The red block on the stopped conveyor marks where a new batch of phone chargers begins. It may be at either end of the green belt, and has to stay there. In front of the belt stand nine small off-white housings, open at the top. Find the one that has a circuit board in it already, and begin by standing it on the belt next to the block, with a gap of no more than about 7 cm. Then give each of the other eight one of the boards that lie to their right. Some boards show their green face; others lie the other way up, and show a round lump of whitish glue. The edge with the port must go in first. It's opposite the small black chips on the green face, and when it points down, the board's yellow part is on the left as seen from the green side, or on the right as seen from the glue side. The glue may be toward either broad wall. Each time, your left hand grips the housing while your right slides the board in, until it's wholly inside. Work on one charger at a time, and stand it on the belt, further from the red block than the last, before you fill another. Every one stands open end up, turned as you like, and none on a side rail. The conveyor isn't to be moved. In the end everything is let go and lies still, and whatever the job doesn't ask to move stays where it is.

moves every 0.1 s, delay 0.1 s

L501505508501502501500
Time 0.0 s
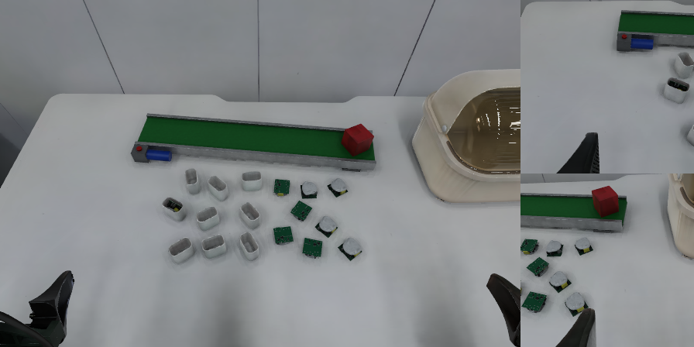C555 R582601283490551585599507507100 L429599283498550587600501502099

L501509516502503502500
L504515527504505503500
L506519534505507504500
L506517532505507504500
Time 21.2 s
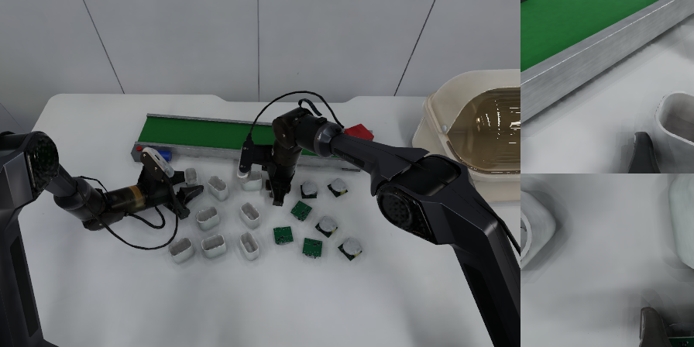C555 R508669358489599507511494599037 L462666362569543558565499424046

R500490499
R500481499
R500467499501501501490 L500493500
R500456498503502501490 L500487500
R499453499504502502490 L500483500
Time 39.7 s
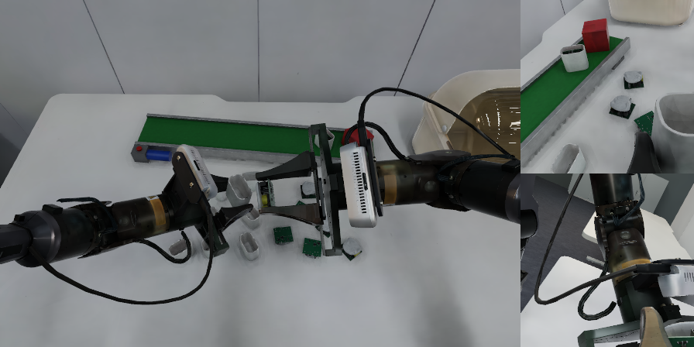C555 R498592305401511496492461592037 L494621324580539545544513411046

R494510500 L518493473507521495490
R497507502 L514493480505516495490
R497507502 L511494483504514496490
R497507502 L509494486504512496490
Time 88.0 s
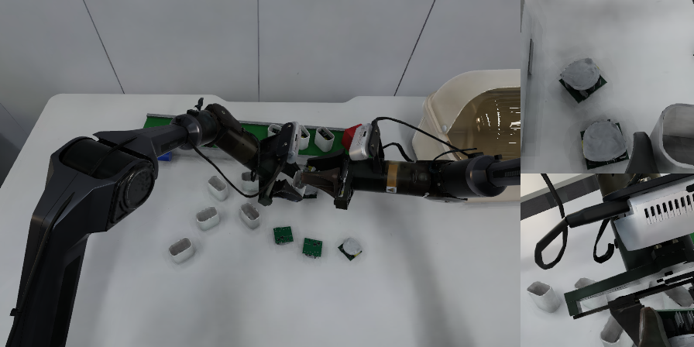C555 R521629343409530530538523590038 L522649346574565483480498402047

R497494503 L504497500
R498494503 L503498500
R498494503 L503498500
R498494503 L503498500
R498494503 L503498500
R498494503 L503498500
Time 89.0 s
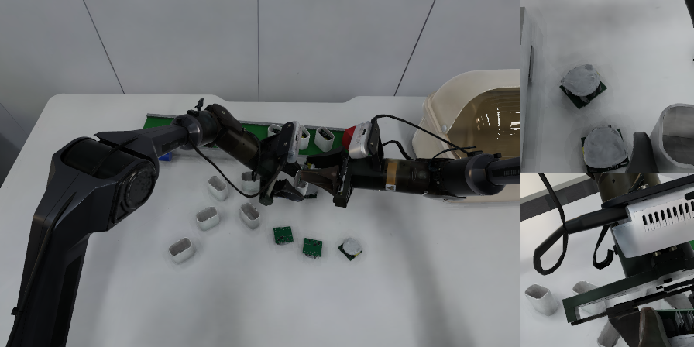C555 R521628344409529531537522590038 L523648346576563483479499402047

R499498500
R499498500
R499498500
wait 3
R499501502
R499503504501500502490
R499504503
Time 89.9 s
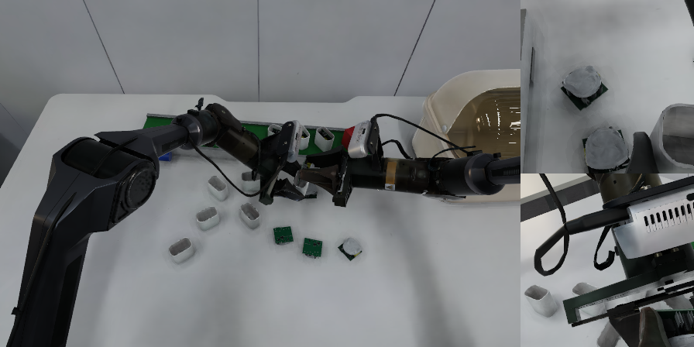C555 R520628345409528531537521590038 L523648346576563483479499402047

R499505504
R499506505500501502490
R499506505
R499505504
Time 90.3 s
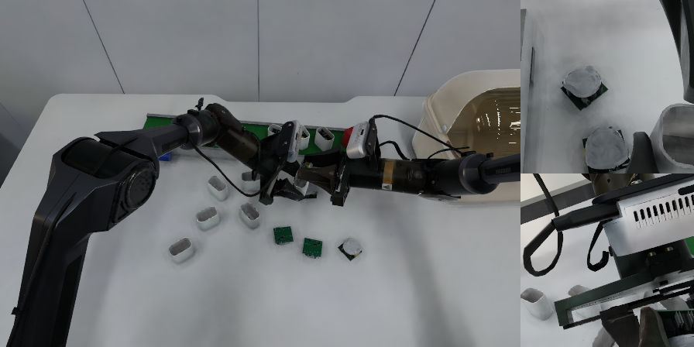C555 R520630346409526531537521590038 L523648346576563483479499402047

R499504503501500502490
R499503502
R500502500
hold
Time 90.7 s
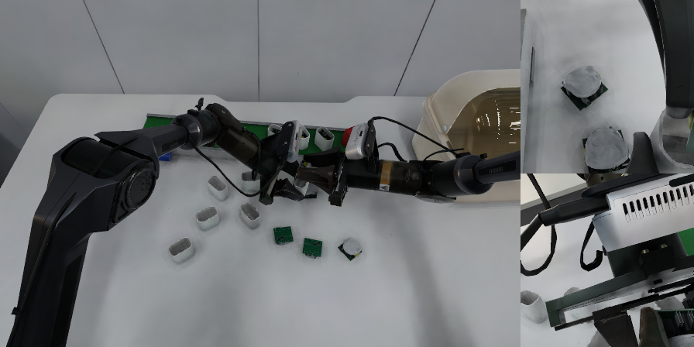C555 R519631347409525532537521590038 L523648346576563483479499402047

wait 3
R501503501499501500490
R502503503498501499490
R502505503
R503507503
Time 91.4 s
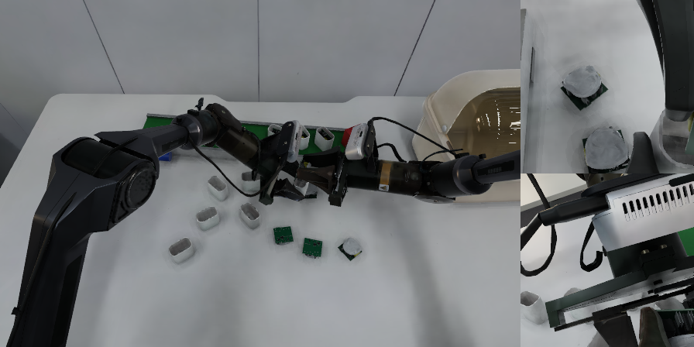C555 R519631347408524532537521590038 L523648346576563483479499402047

R503510503500500499490
R503511503
R501509501507500497490
R500507499513500495490
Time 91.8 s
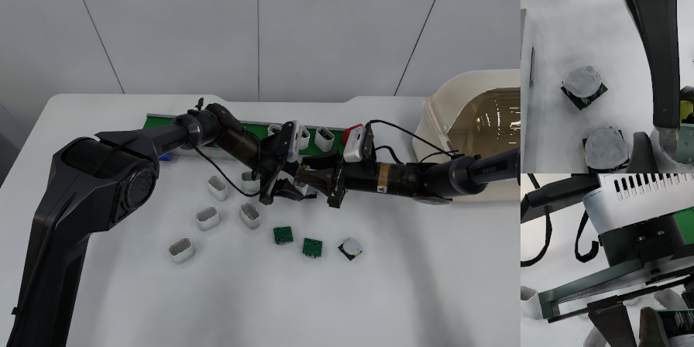C555 R519634348408525532537521591038 L523648346576563483479499402047

R500505499511501496490
R500507496508501496490
R499509495508500496490
R500508495506500497490
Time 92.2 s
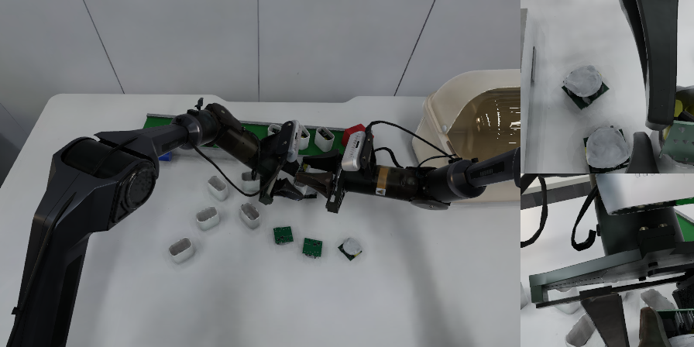C555 R519635348410524535538507592038 L523648346576563483479499402047

R500507496503500498490
R500505497
R500504497
R500504497
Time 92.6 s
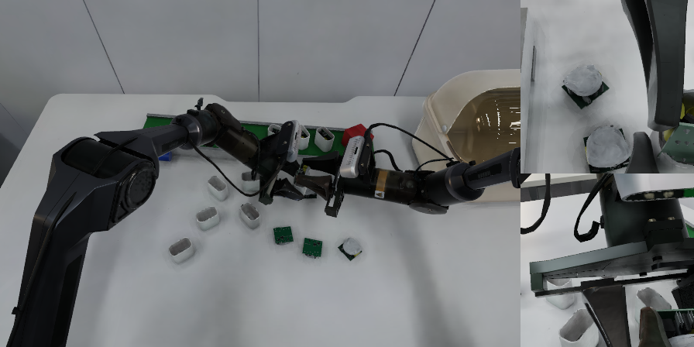C555 R519636348410524536538501593038 L523648346576563483479499402047

R500504497
R500504497
R500504497
R500503498
R500502498
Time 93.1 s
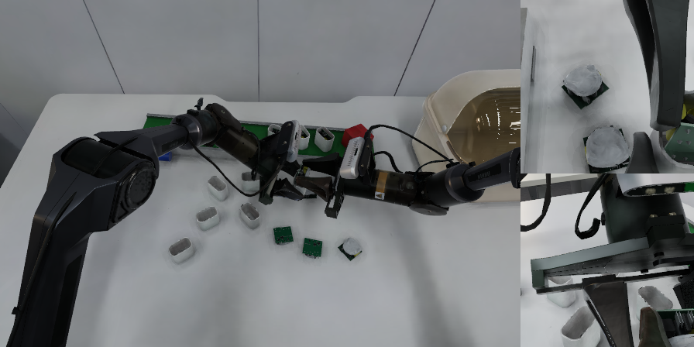C555 R520636347410524536538502592038 L523648346576563483479499402047

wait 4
R499500500499500500514
R499500500499500500509
R500500500500500500506
hold
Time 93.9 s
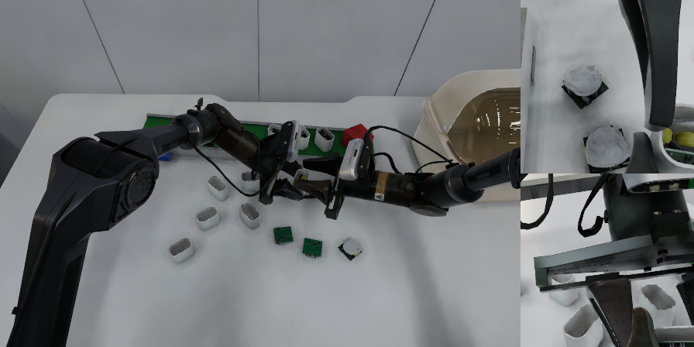C555 R519637347410524536538502593046 L523648346576563483479499402047

hold
hold
R506493498 L496495507500498500490
R512486496 L493490515501495500490
R516483495498503498500 L488483525501492500490
